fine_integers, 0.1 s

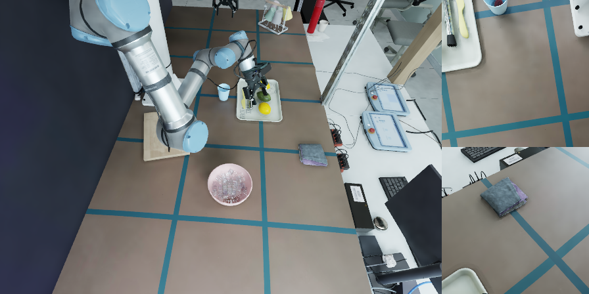R 562 -254 221, 43 -35 -83, -63 -77 0, 87. L 352 299 353, 0 0 -100, -98 20 0, 87. Camera 412 -1101 1013, -3 57 -82, 100 7 1
56217,-25431,22063,26700,-9514,8102,8723,35208,29888,35341,-19829,24365,28,8674

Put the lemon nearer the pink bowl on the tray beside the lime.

56201,-25762,22255,26680,-9530,8097,8760,35209,29881,35329,-19829,24363,30,8714
